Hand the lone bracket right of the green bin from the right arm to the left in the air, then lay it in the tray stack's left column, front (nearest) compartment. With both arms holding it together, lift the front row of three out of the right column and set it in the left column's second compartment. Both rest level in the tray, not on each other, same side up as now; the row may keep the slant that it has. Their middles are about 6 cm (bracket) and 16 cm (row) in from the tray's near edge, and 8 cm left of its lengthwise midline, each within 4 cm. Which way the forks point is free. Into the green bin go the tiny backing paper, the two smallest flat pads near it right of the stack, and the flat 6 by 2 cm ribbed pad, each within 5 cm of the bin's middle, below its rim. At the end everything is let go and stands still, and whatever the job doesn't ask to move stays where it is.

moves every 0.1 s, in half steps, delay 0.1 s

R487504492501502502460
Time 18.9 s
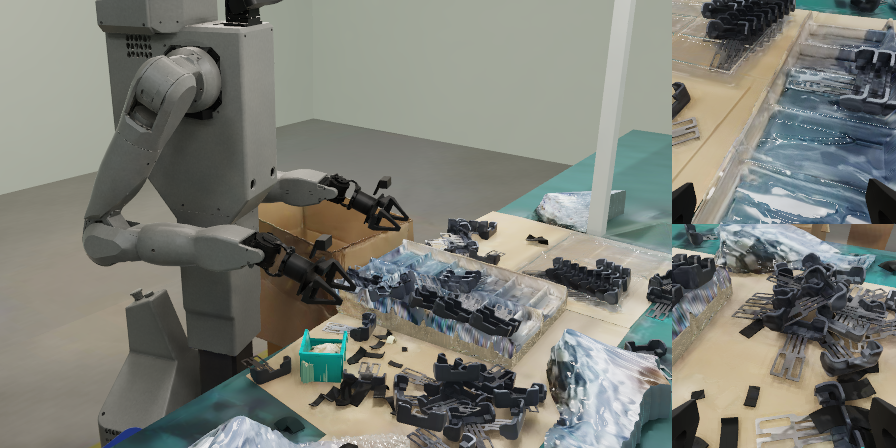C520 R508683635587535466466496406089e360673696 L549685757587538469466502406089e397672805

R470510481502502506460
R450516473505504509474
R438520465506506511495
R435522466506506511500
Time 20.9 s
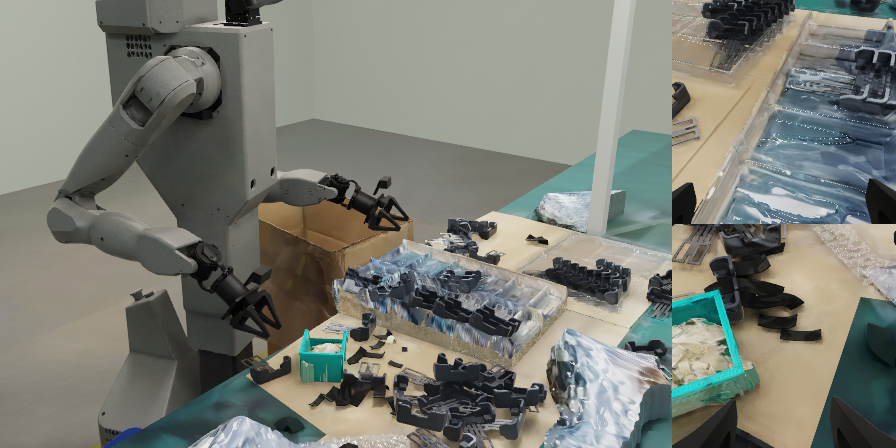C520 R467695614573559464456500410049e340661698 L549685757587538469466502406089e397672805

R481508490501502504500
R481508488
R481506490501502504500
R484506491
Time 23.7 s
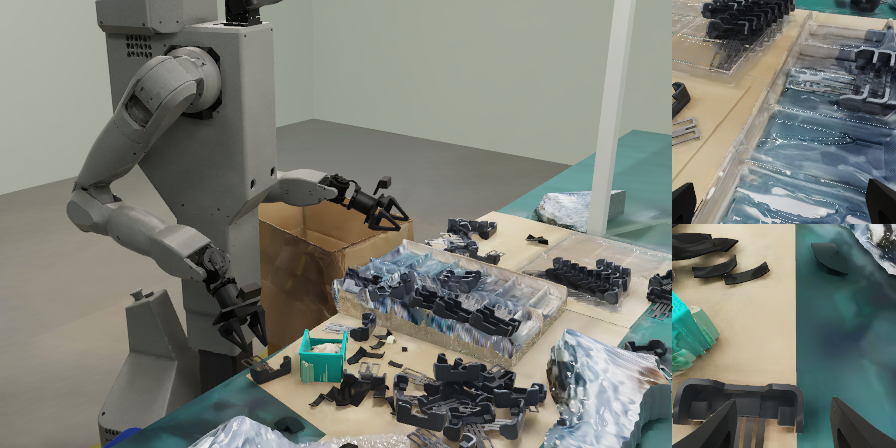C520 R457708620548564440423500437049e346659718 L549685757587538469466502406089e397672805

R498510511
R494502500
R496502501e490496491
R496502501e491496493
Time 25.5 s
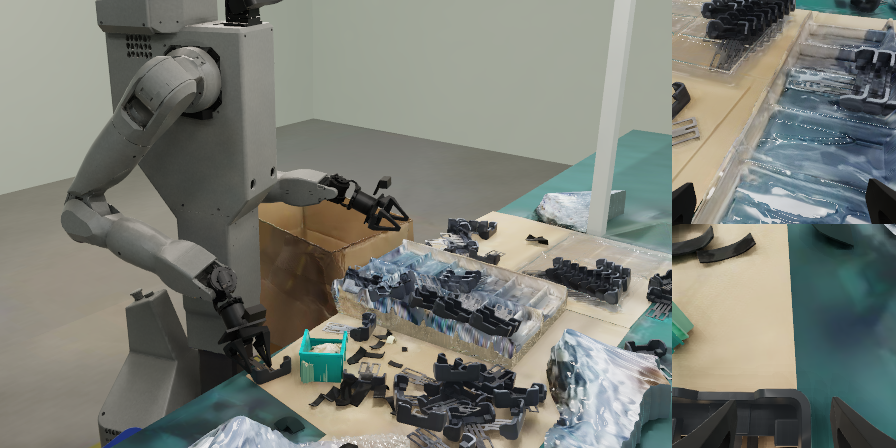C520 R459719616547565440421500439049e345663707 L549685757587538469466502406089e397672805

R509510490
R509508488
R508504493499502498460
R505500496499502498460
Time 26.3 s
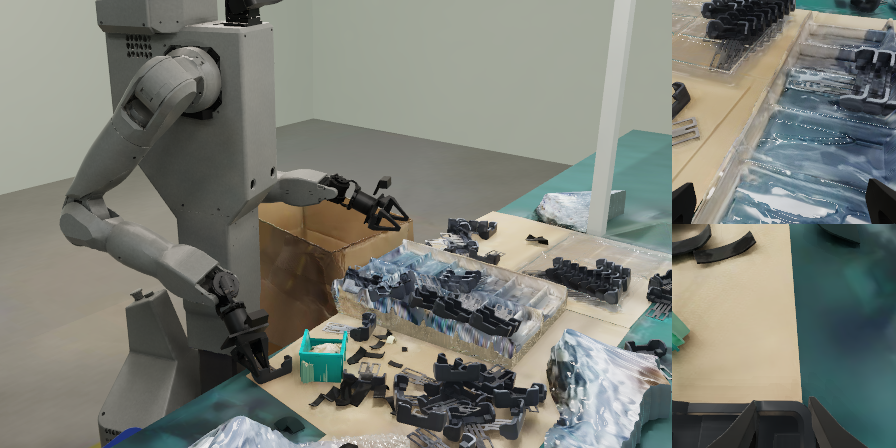C520 R460722615547564440421500439025e345663704 L549685757587538469466502406089e397672805

hold
hold
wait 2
R500482500 L499498496500502500460
R500466500 L498496494503504501460
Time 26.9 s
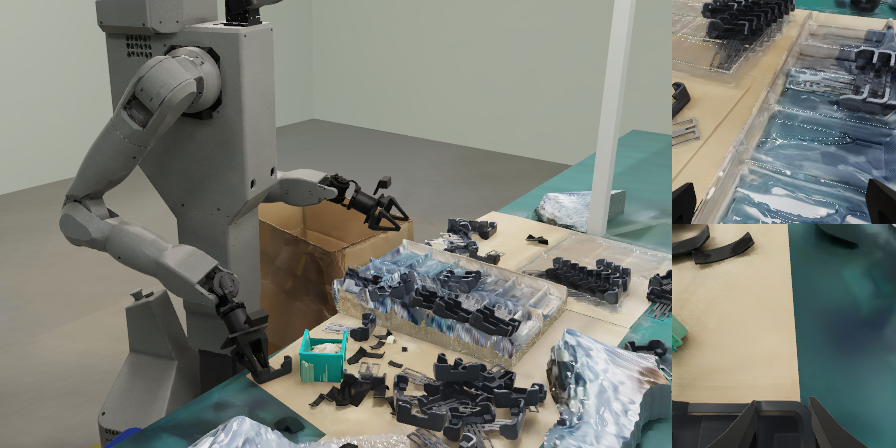C520 R460721615547564439421500439025e345663704 L549685757587538469466502406075e397672805

R502442499 L497494492503506501460
R500430500 L495492487503508501481
R497422499 L495492485503510501500
R499424498 L495492485503510501500
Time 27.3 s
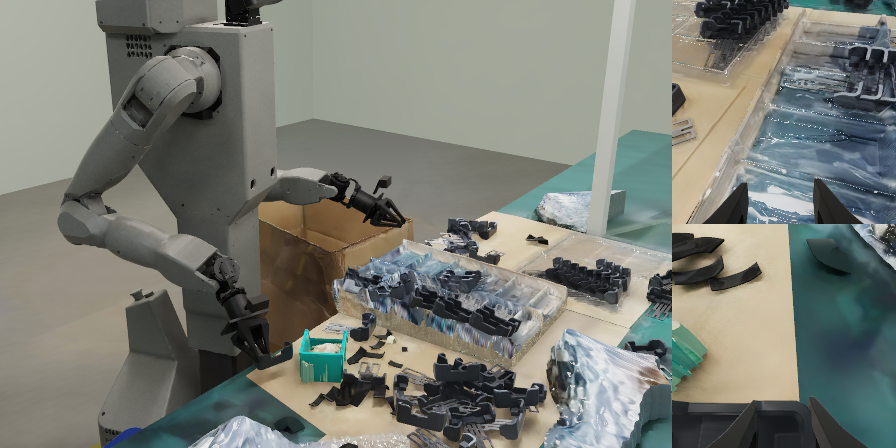C520 R461709615547564439421499438025e344663704 L548685756585540466462502408035e398672807

R500426500 L497490486504510501500
R500424500 L496490484504510501500
R507426508499498498490e488496483 L496490484504510501500
R514428514499494498490e487496475 L498490488503508501500
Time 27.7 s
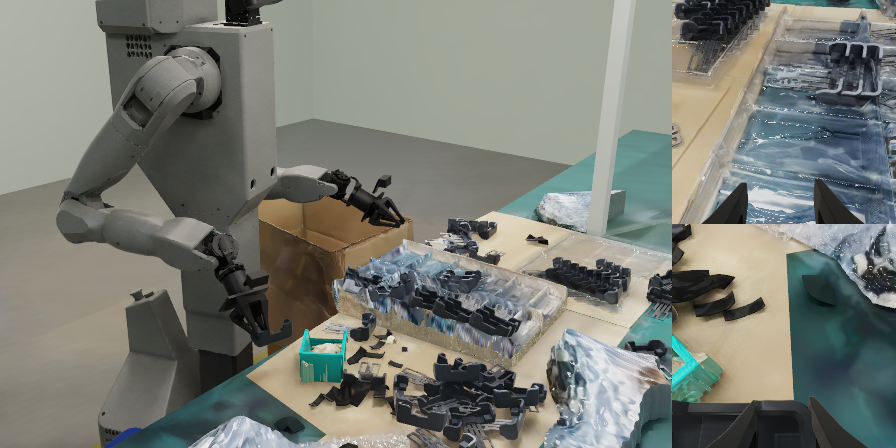C520 R461695615547564439421500439025e343662704 L547684753582541461456504410035e400672811

R525440527499486498490 L497490486503508501500
R534446536497484499490 L495490485503508501500
R545466548497480499490 L495490485504510501500
R550476550497478497490e489498451 L497490486504510501500
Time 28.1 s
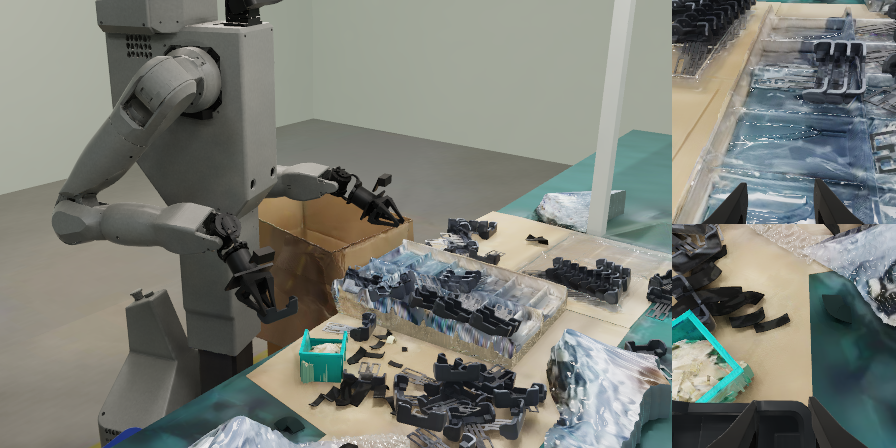C520 R466686621552564443427500432025e341662700 L546682751580543458452505413035e402672813

R551484547497478497490e489500440 L498490488504510501500
R551486547495476498490 L497490486504508501500
R553488547495476498490 L495490487504508501500
R553490547497476497490 L495490485503510501500
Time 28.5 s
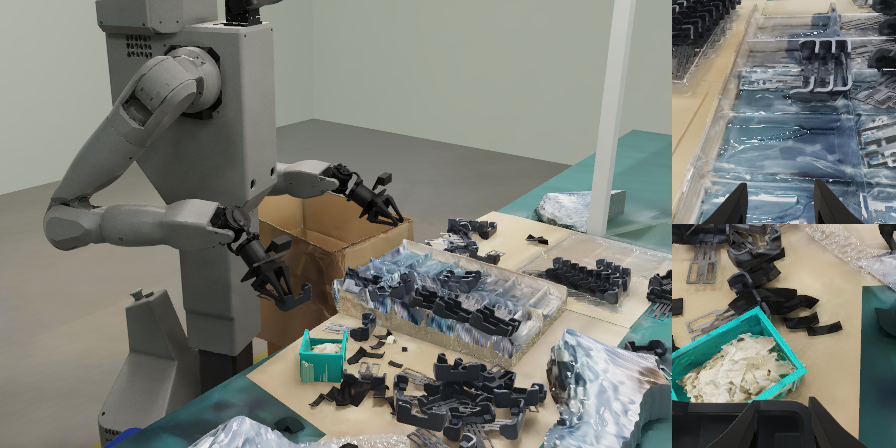C520 R477684633562562453440499420025e340662689 L545681748577545455446507416035e405672817

R553492547497478497490 L497490486503510501500
R553492547495478498490e516510437 L497490486504510501500
R554494549497478499490e520510431 L496490484503510501500
R553492547496476499490 L497490486503508501500
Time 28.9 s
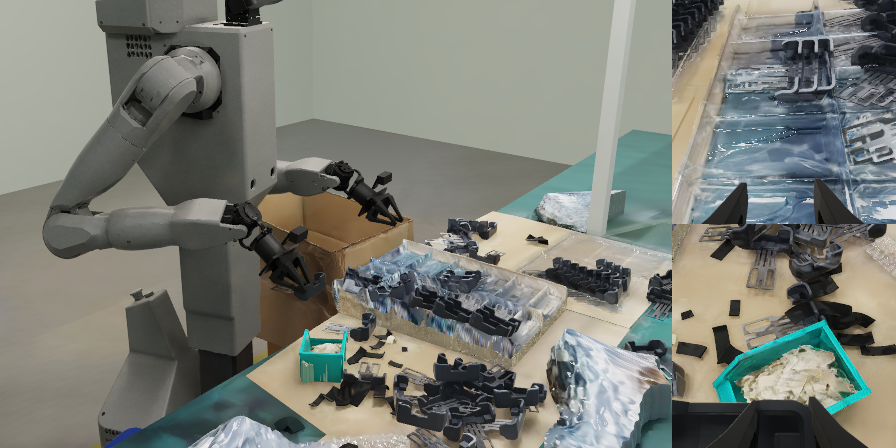C520 R487683645570561463454500411025e343664680 L544680745573547450440508420035e408672820

R554490544495478498490 L497490486504508501500
R555492546495478498490 L495490485504510499500
R554494549497476497490e538512440 L495490487504510499500
R553490547497478497490e540512434 L496492489503508501500
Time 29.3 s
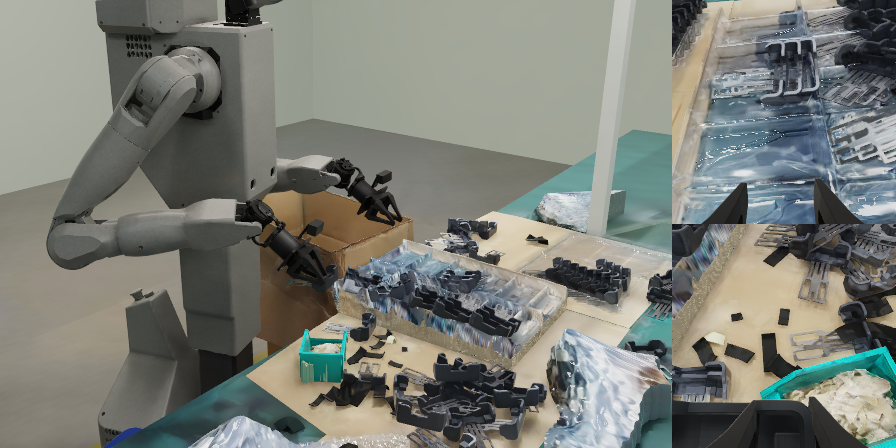C520 R497682655576559473468498405025e349666669 L543679743570549448436510424035e411672823

R554490542495478498490 L495490485503510501500
R556490544494478496490 L496488484503510501500e527498522
R556490548497476497490 L497490486504510501500
R554492549497478497490 L498490488504508501500
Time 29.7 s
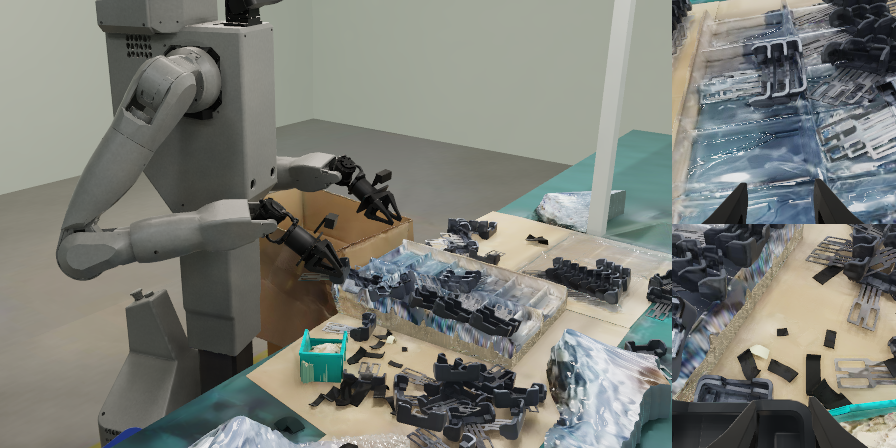C520 R505682664580558483481497402025e356668660 L542678741567551445432511427035e415672825

R556490544495478498490e562510442 L497490486503508501500
R556490544497478497490e566506440 L495490485503510501500
R557488541496478495490 L495490485503510501500
R556486537494480496490 L495490487504508501500
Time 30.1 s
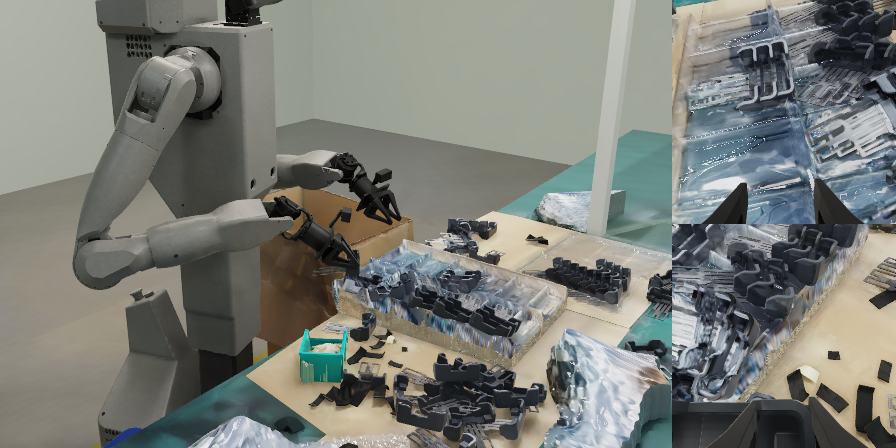C520 R516681676582557497500495400025e369671651 L541676738562553442427512432035e419672828

R557490545495478498490 L497490486503508501500
R557490552497476497490e575502456 L495490485503510501500
R559486545496478495490e579498453 L498490488504510501500
R559486540496480495490 L495490485503510501500
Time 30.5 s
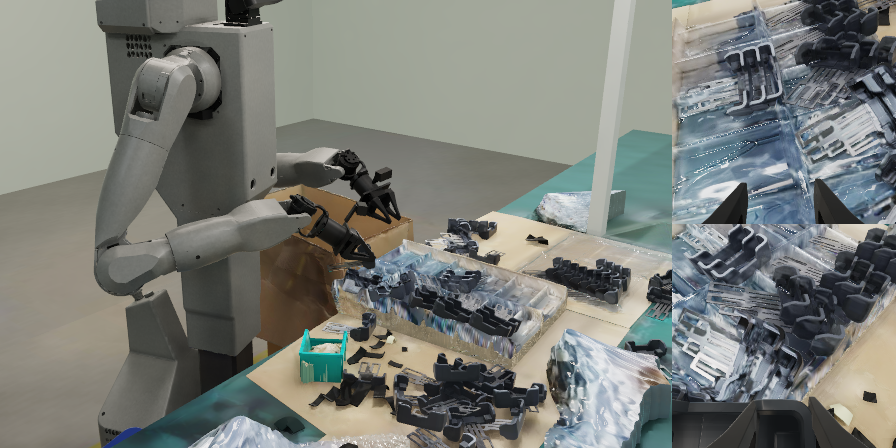C520 R526681688582556510516494402025e382672645 L540675736558555440423512437035e424672831

R559486540496480495490 L497490486503508501500
R558488543497478497490e580494469 L495490487503508501500
R556488550497478497490e584492468 L495490485503510501500e535494521
R559484547496478495490 L495488487503510501500e536492523
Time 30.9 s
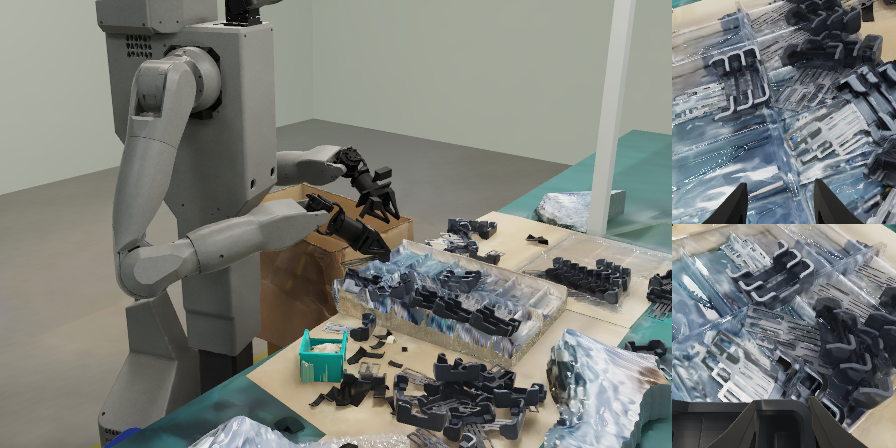C520 R535681698580555521531492405025e395671639 L539674733554557438420512442035e428671833

R542484521496488495490 L500492494503506501500
R536486517497490497490 L500492494502504499500
R533494526497488499490 L497494491502506499500
R536494534499486498490e557486482 L494494489503506501500
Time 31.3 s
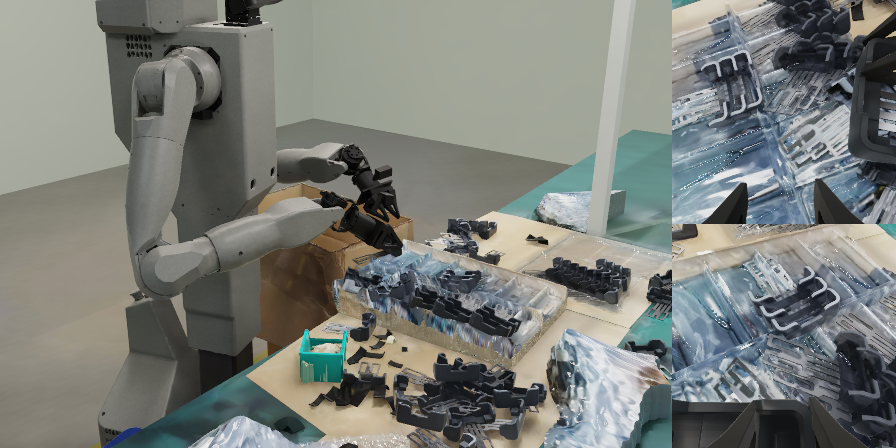C520 R542681703578555528540489409025e406670635 L538673731551558436417513445035e433670835

R527486516499494496490e543486478 L501494496
R523486511499494496490 L501494496500504500500
R520492510499494498490 L498496494
R519496512499494498490 L498498494
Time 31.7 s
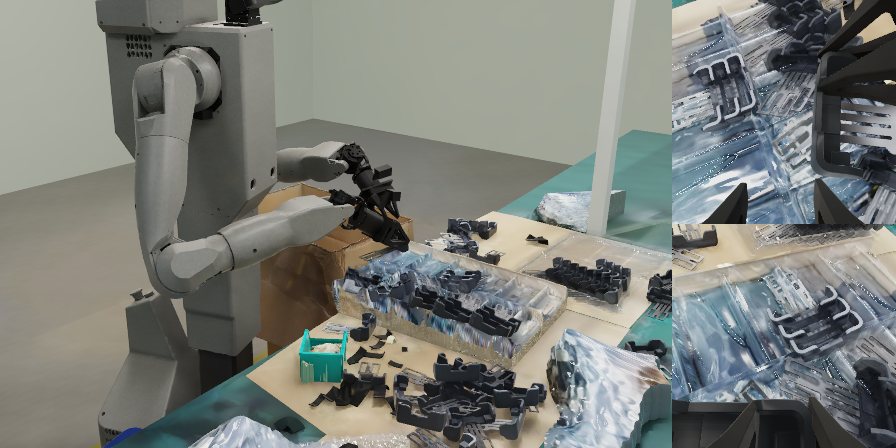C520 R546679707578554532545489411025e413668633 L539672731550559436416513447035e435670836

R517494511499494498490 L498498494502502499500e515494512
R515494512e528486483 L499498496e518492515
R516492514499496498490e532484482 L500496500502504499500
R517490511497494499490 L502496499
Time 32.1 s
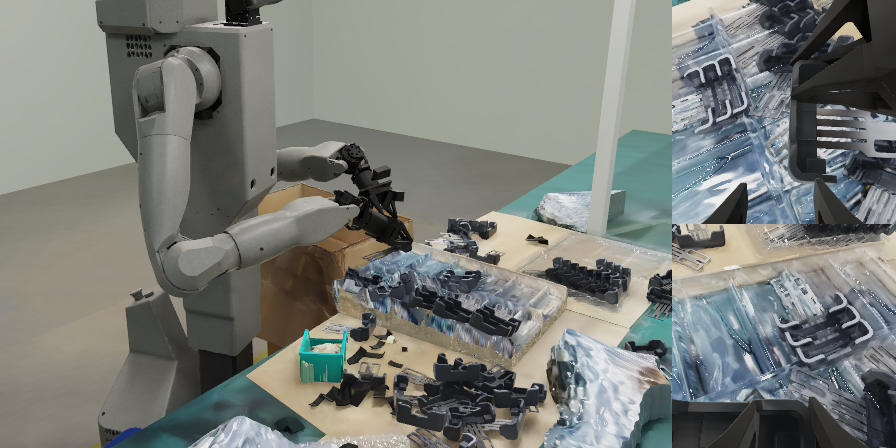C520 R548680710576554535548489413025e416667632 L537672729548559435415513448035e437669838

R518490502 L499496498
R513494500 L499496498
R504496501
hold
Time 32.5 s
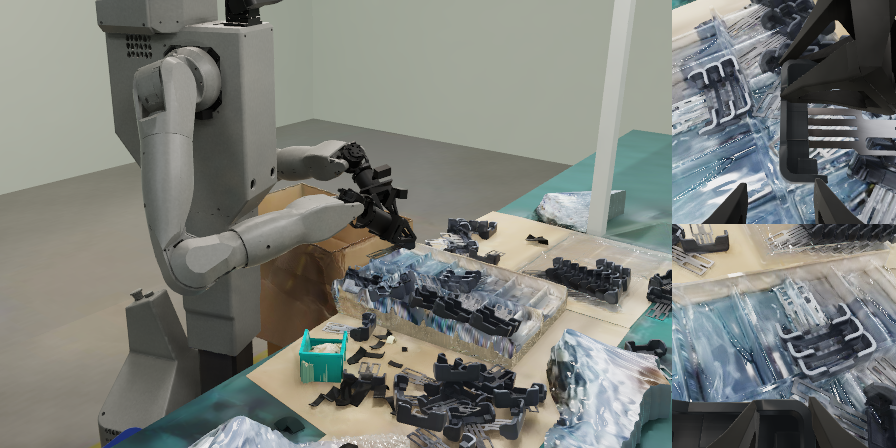C520 R550679711576554535549487414025e420665631 L538671730548559436415514449035e438669838

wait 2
L509510484
L516520475
L518518474500502500500
L519516482
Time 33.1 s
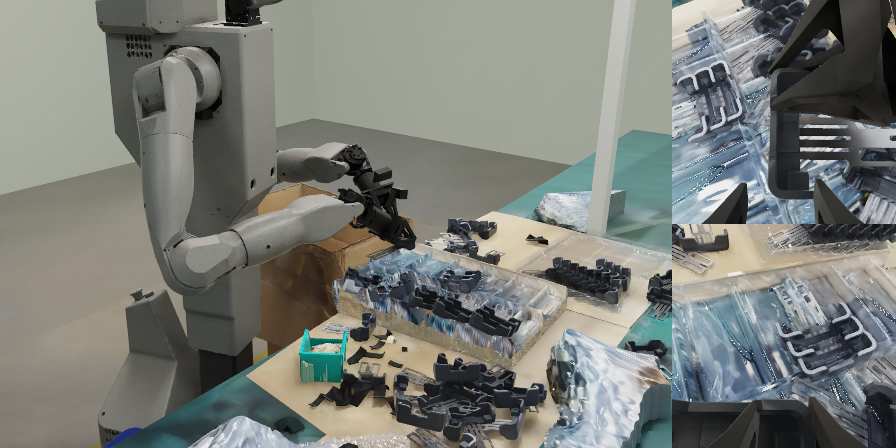C520 R550679711576554535549487414026e420665631 L539674725547559434414512450035e440670836

L515512484
L512514487
L510512488
L508508493e515498501
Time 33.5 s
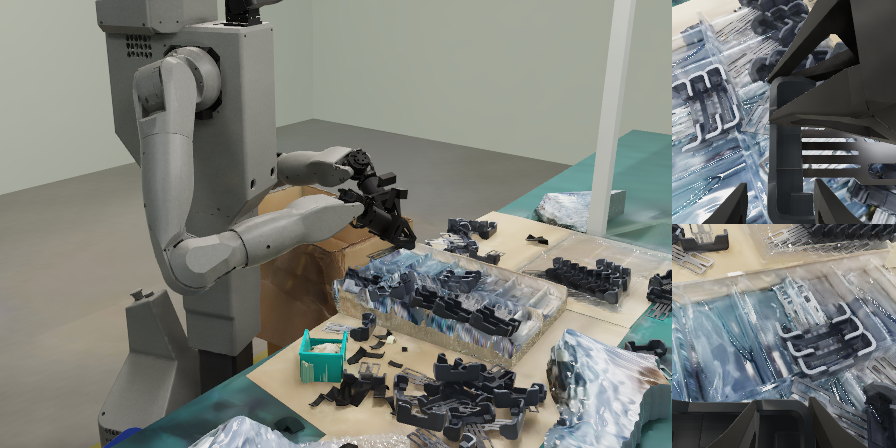C520 R550679711576554535549487414026e420665631 L541676723546559434414512451035e443671834

L510506492e516498503
L508508493
L512510493
L508510493
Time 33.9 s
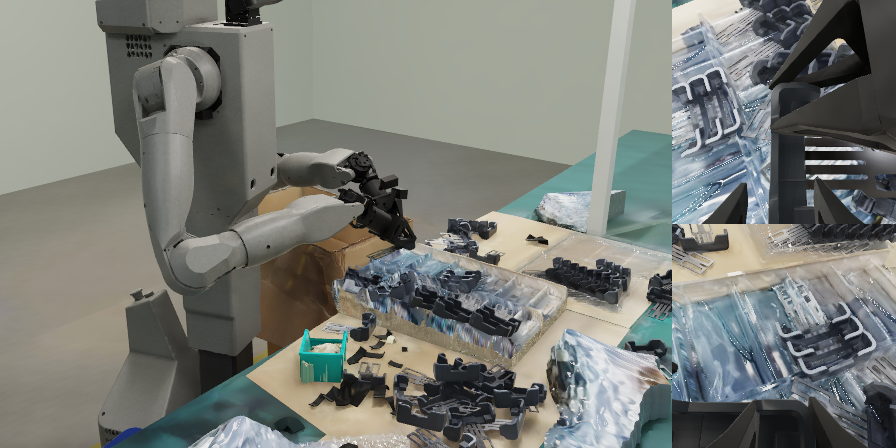C520 R550679711576554535549487414026e420665631 L542677721547559435414513450035e445671834

L505506496500500500465
L504502499500500500465
L503502501500500500479
hold
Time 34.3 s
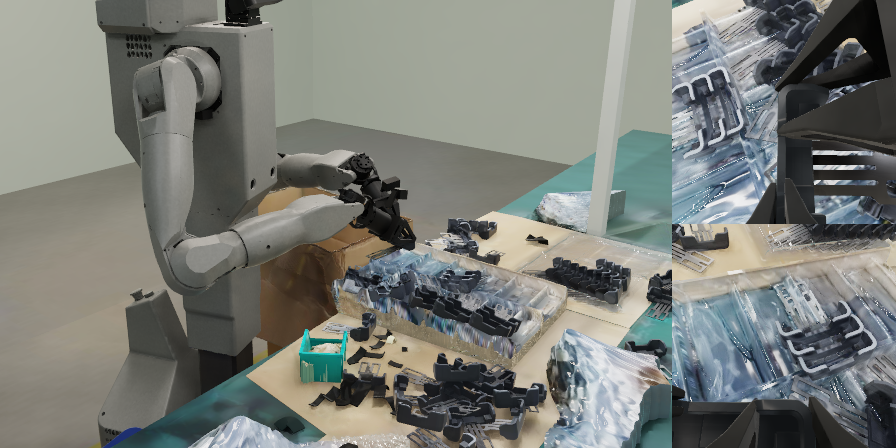C520 R550679711576555535549487414026e420665631 L543677721548559435415514450005e445671833

L499502498500502500495
L499502498500502500495
hold
hold
hold
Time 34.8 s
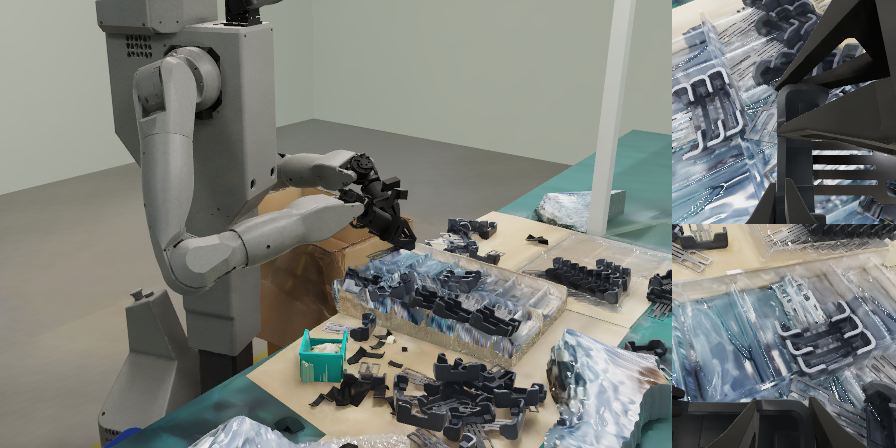C520 R550679711576555535549487414026e420665631 L544677721548559435414514450005e445671833

hold
R500500500502498499525
R501500502502498499525
R501500502500498500522
L503498503
L503498503
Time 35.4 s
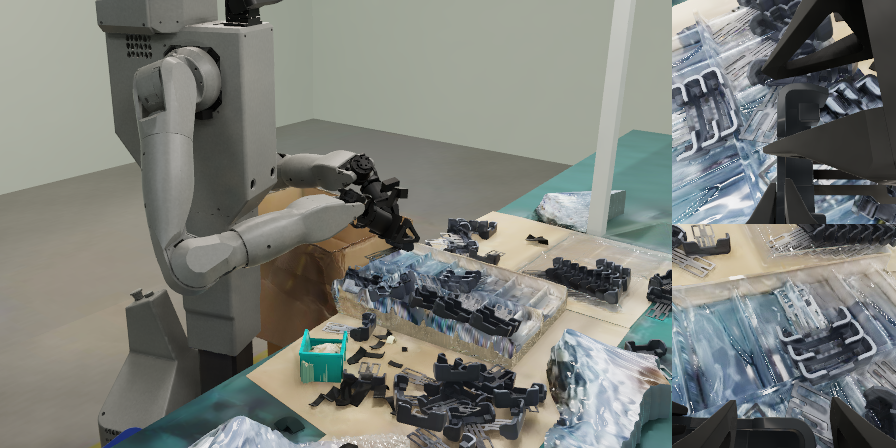C520 R551678711576553536550487414049e420665630 L543678720546559434414513451005e445671833

hold
hold
R485492495
R473482489
R456472480
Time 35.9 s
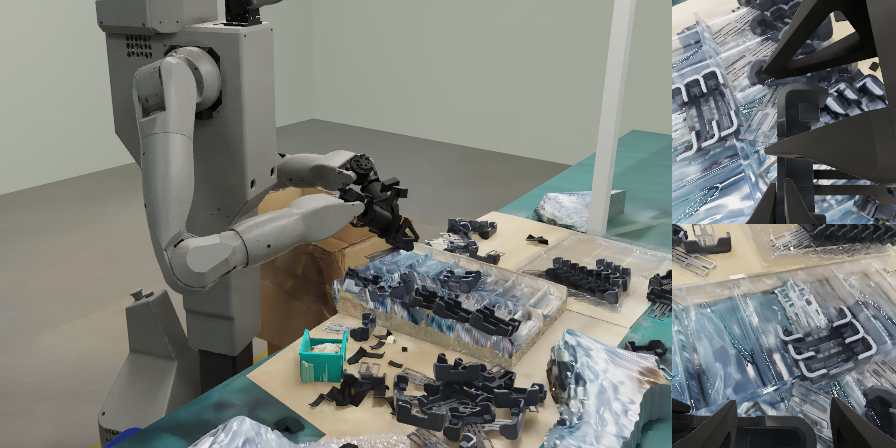C520 R548676711576553537551487415049e419664629 L543678720546559434414513451005e445671833

R447472470
R440484464504488505500e461454427 L506500517499494503495
R440500462508476510500e467434408 L510502533499490504495
R451514452507468512500e475422403 L517506553500486506495e483492519
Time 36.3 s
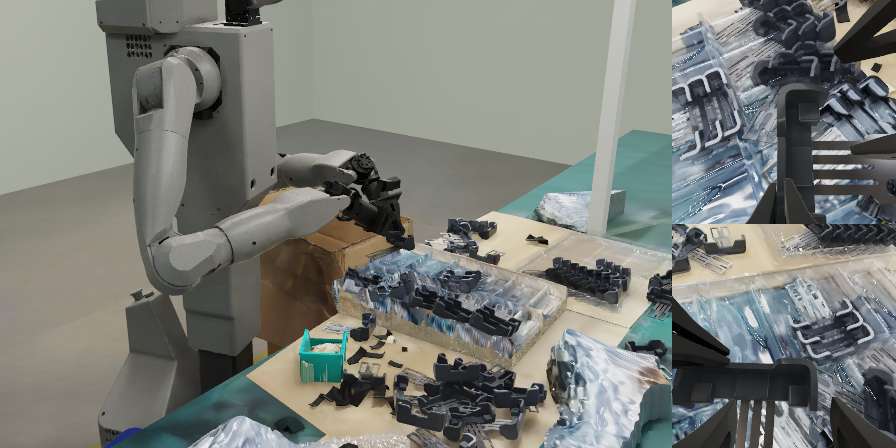C520 R537673708570555545558493419049e412658620 L546677724549559436416513448005e444671834

R463516445506466511500e482424415 L509512561502484510495e477490523
R473522448505466509500 L509512567502484510495
R475528454506468511500 L517510570503482508495
R472528459509468512500 L513510565501484508495
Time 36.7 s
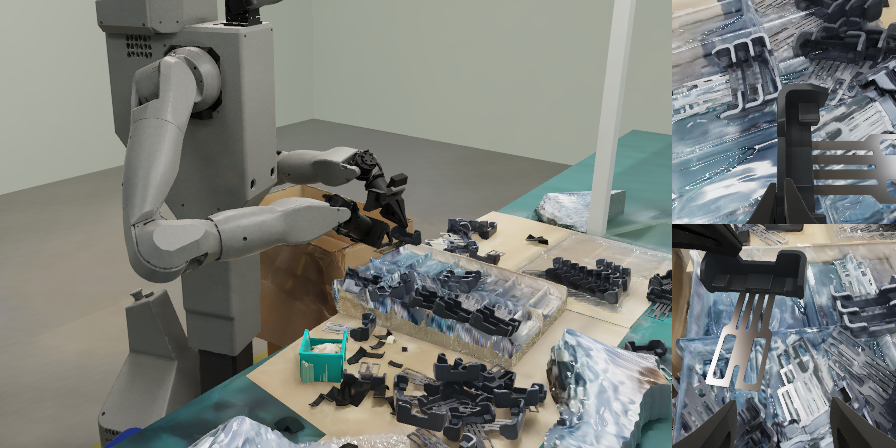C520 R530677700554556562575502434049e410647607 L549679735552562441421509439005e441670837

R474526458508468510500 L510510564499484509495
R476526458508468510500 L512510564499482509495
R474528458506468511500 L513512565501482508495e483490519
R477526459508470510500 L512512562499484509495e487486522
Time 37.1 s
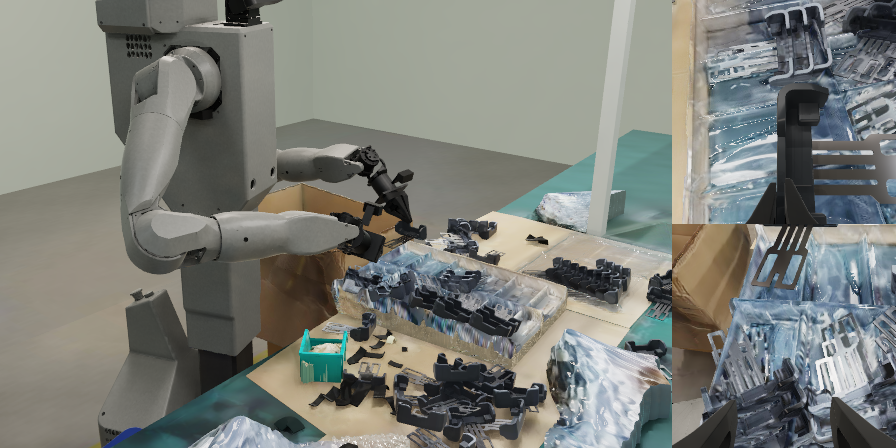C520 R522683695528554579590515458049e411640601 L553681750556565449430504429005e435669839

R476524462508468510500 L511514566502486510495
R476526462508468510500 L516526567503484508495
R476524464508468510500 L512540557501484508495
R479524465509468512500 L505560538500490506495e486490516
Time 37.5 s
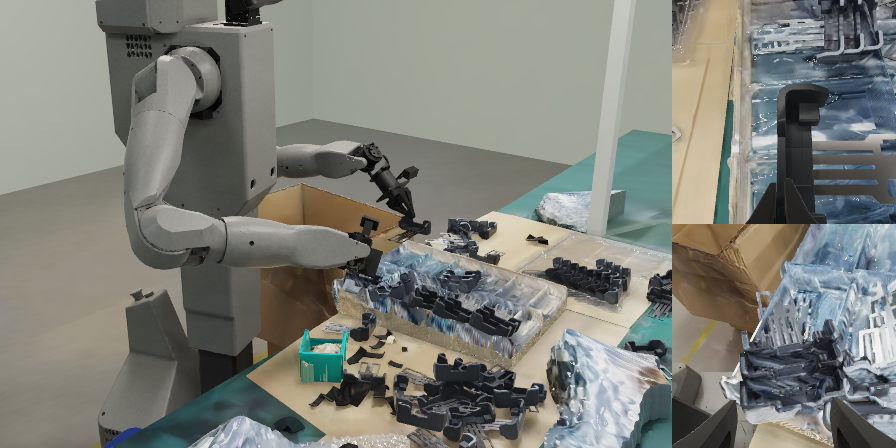C520 R515688687504550587595525482049e415638600 L556684763558568456438502422005e433667842

R481522471508470510500e528512513 L499564520499494504495e493486522
R492514484506482504500e519512512 L497546510
R499506496503494501500 L498536507
L500536500
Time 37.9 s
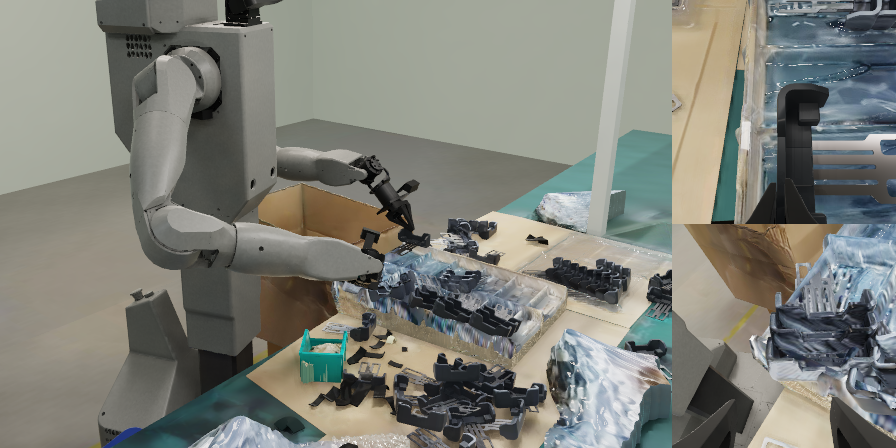C520 R512691683489547588596529496049e418639601 L556694766558569457440501420005e431665844

L497536499e506490517
L498532501e509488520
L499520503
L504514505
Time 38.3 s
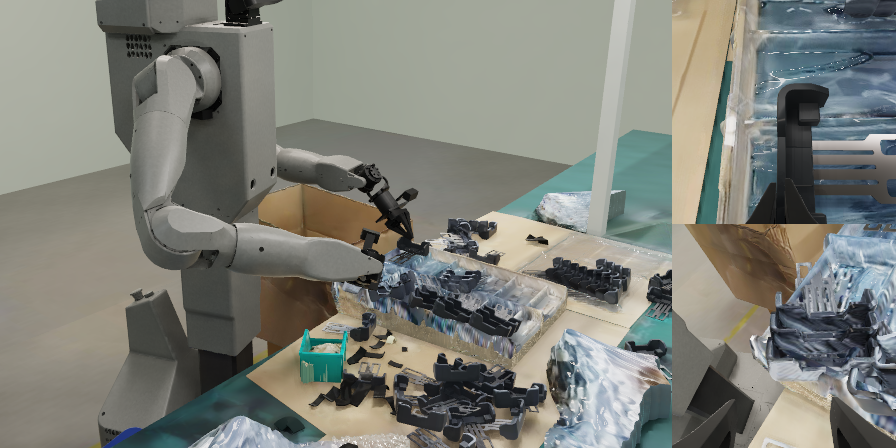C520 R512691683489547588596529496049e418639601 L556699765557569456439500420005e432664846

L500514500
L501516502e510490516
L497518499e513488519
L499518503
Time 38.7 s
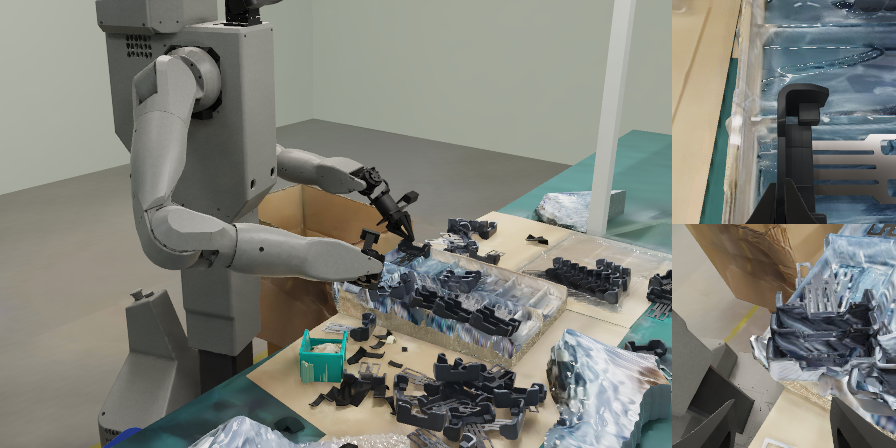C520 R512691683489547588595529496049e418639601 L556702765558569456440500420005e432664847

L502510506
L501504502
hold
Le505496507
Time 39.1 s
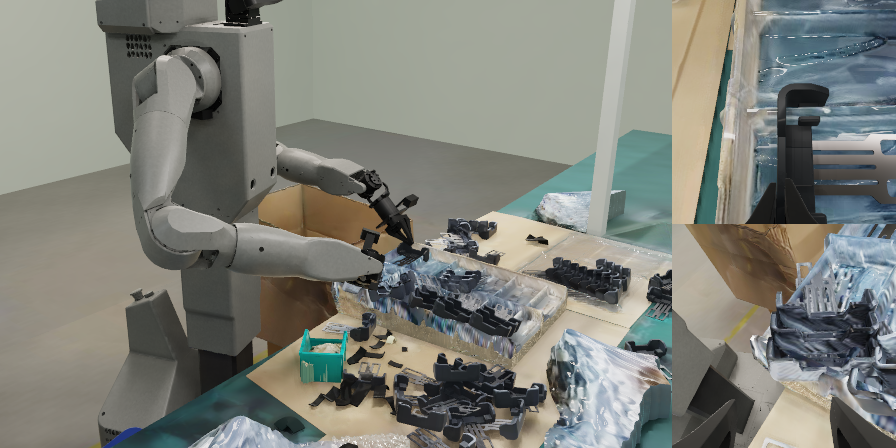C520 R512691683489547588595529496049e418639601 L556704765558569457439500420005e434662848

Le505496507
hold
hold
hold
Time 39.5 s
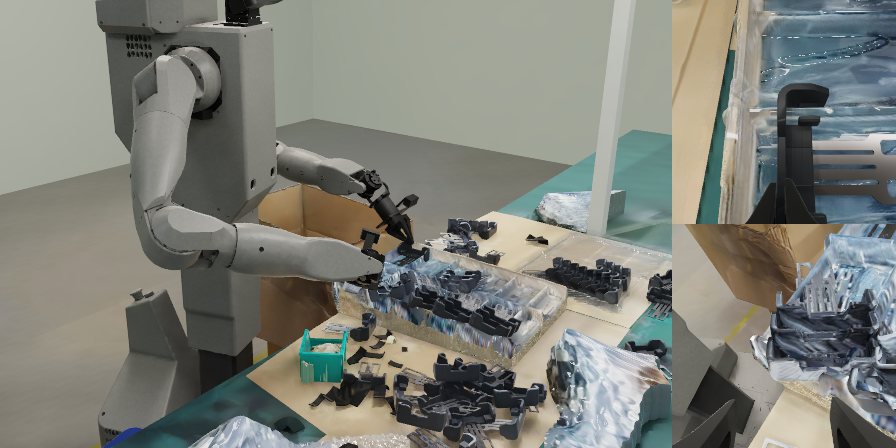C520 R512691683489547588595529496049e418639601 L556704766558569457440501420005e434662849

L500500500500500500517
L500500500500500500517
L500502500500500500514
hold
hold
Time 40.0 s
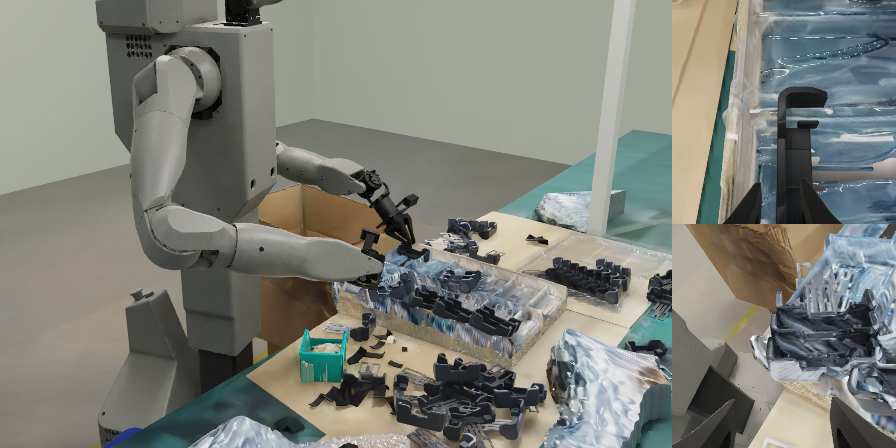C520 R512691683489547588595529496049e418639601 L556704766558569457440501420020e434662849

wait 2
L498482501
L495466504
L493446505
L494432506e512476532
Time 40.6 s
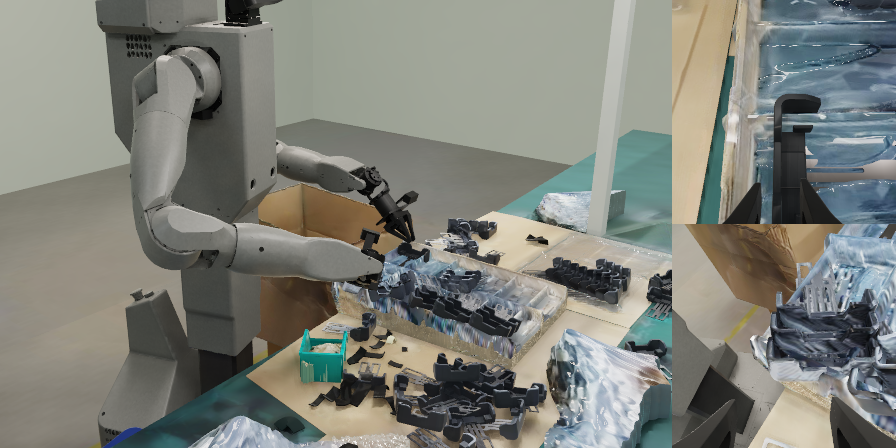C520 R512691683489547588595529496049e418639601 L556698766558569457440500420020e435661851

L480436492499508503529e522466543
L472442482497516503529
L467464467495524504517
L460484453494528506500e544458546
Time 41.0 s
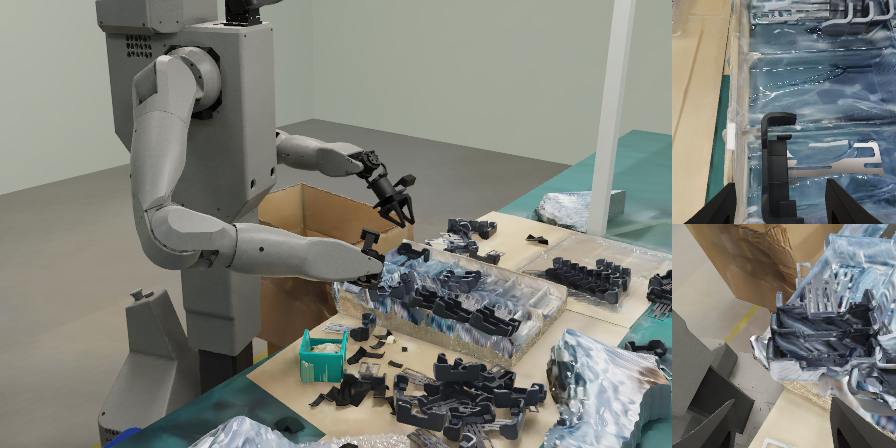C520 R512691683489547588595529496049e418639601 L551687763553569450433498426049e439655858

L454498444495532508500e556452548
L460498448494532506500
L468492448493532505500
L468494448493530505500e558472519
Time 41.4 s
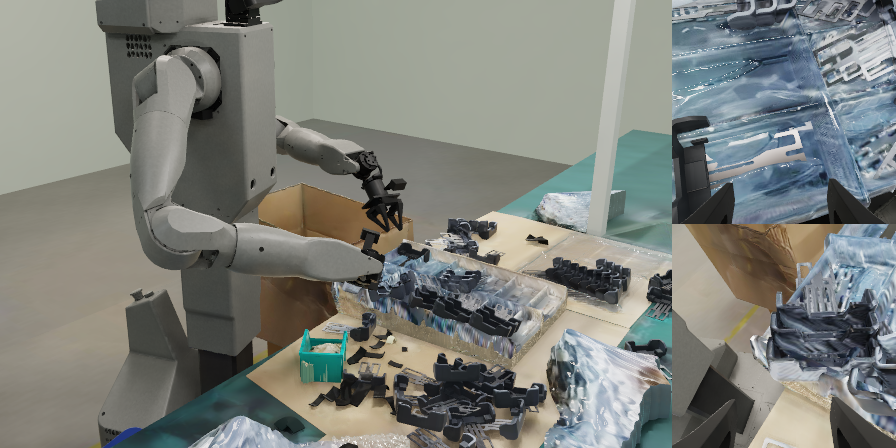C520 R512691683489547588595529496049e418639601 L540687750535568436419488443049e447648864

L463498445493530505500e561472516
L470496451493530505500
L472494451493530505500
L472494446493528505500
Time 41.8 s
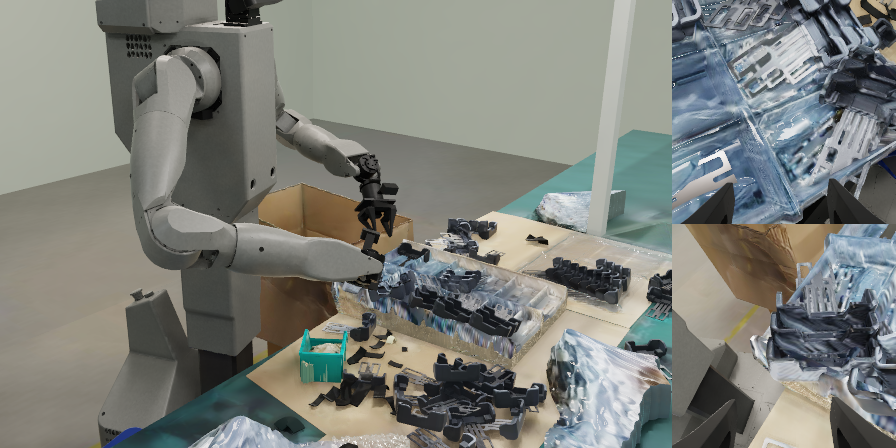C520 R512691683489547588595529496049e418639601 L531688739515566426409480464049e457645865

L470496445493528505500
L471496444491530503500e550504480
L475494449491528503500e549504478
L483494457494522502500
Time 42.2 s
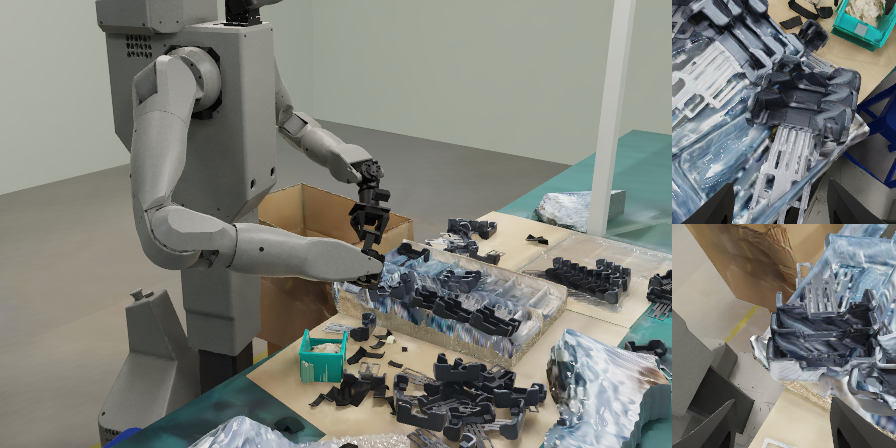C520 R512691683489547588595529496049e418639601 L521689728494561421405473486049e465646862

L492494467496516499500
L499494479497510499500
L493498481496508501500
L491500482498508501500
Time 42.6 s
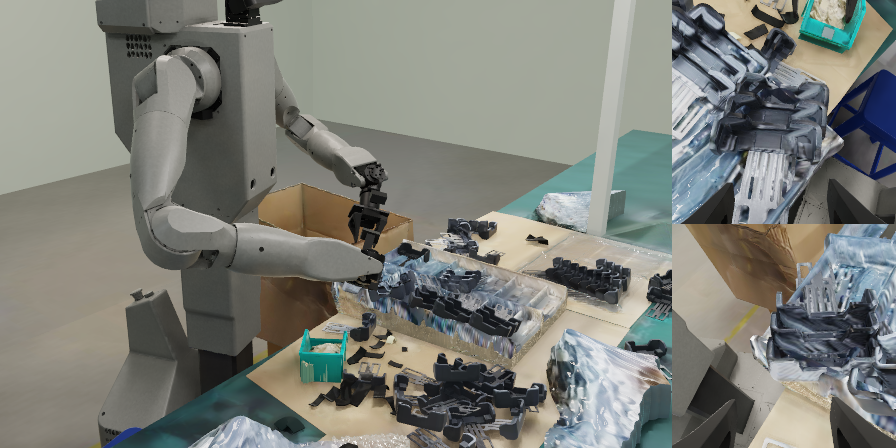C520 R512691683489547588595529496049e418639601 L519688723488560421404472494049e470648859

L489502483498510501500
L494496483496508501500
L499498485498506501500
L495502487498506501500e519498493
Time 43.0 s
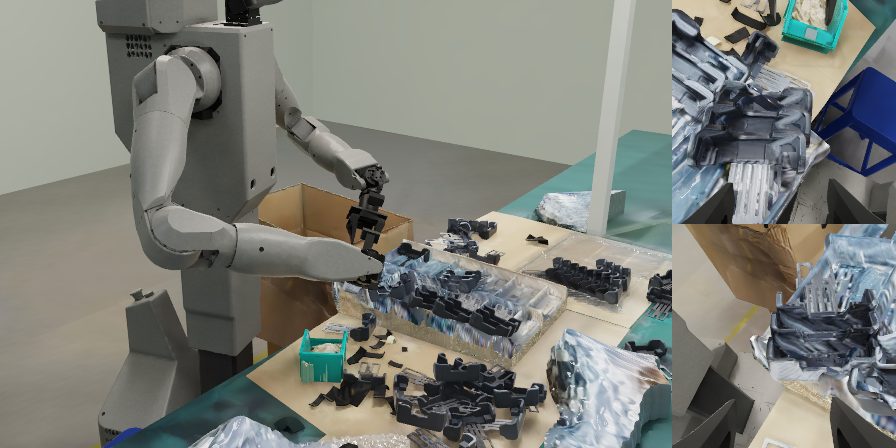C520 R512691683489547588595529496049e418639601 L517688720482558421404471500049e472649857

L493500486498506501500e519498493
L498496488498506501500
L504496494
L506498498
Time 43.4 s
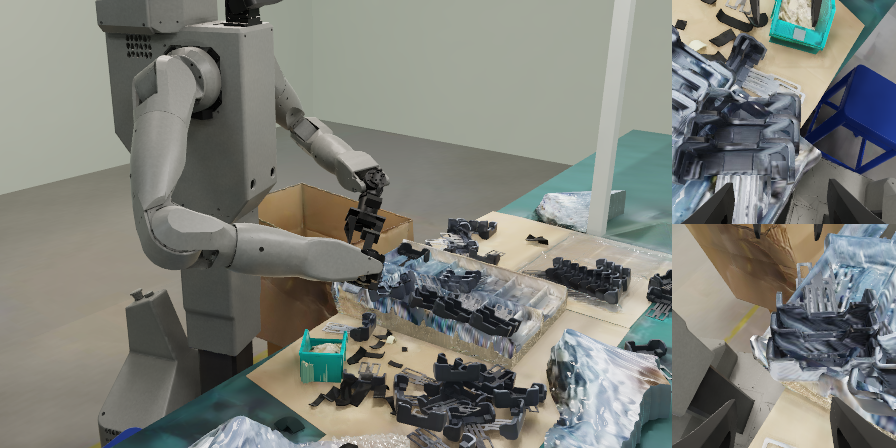C520 R512691683489547588595529496049e418639601 L516688718479557421404471504049e474649856

hold
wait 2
R497512516 L495516485501500497500
R494526532501500497500 L488532472
R492532543 L485536463499500496500
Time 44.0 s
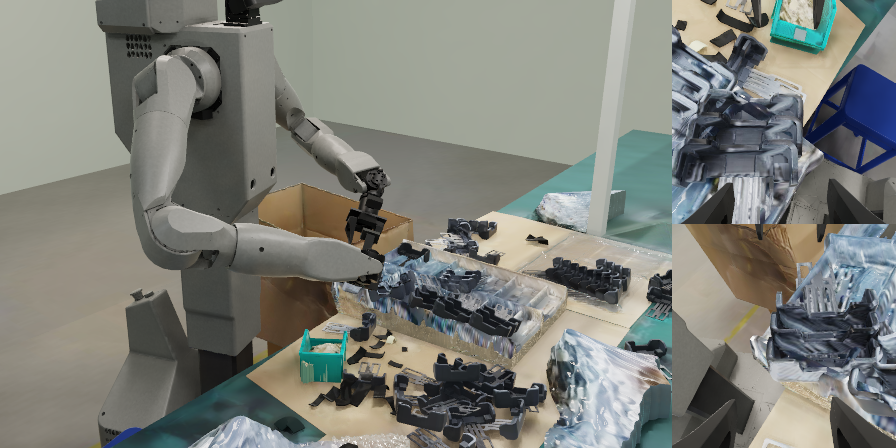C520 R512692685490547588596528496049e419640602 L514691716478558421405471505049e474650854

R488532543501498497500 L490528465
R490524531 L498520475
R495516523 L499516479499498496500
R499514520499502498500 L500514483
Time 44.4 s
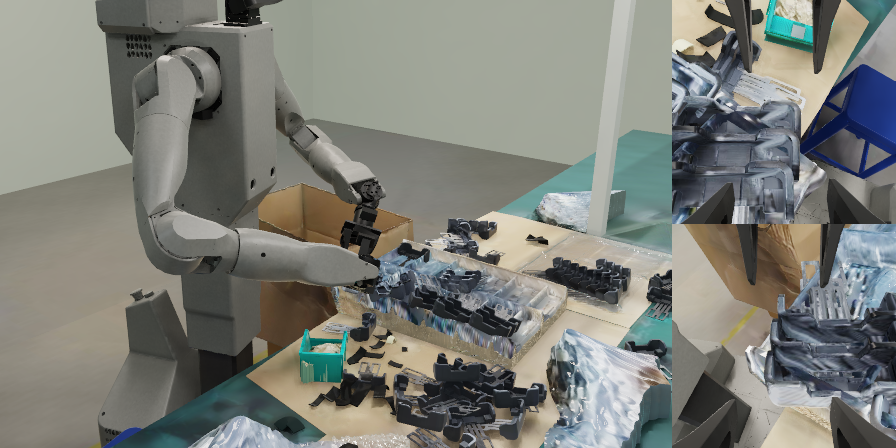C520 R510698691489546588596528497049e419643604 L512696711479557421404472505049e473655850

R498512518 L496514484
R495512517 L497512486501500497500
R495508510 L501506491
R497508510 L504504492
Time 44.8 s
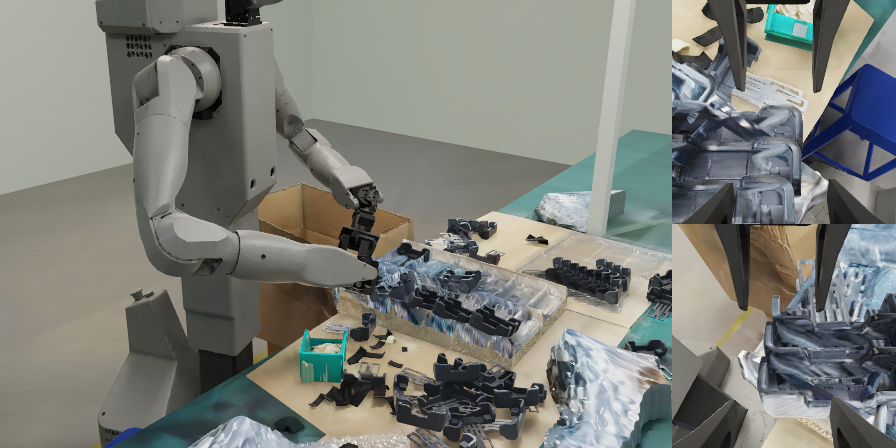C520 R510699694490547588596527496049e419644605 L511698709479557421404473505049e472656848

R498508511499500498500 L503508490
R498510513 L500512489499498496500
R496510512 L498508490
R496506508499498498460 L501504496499500498460
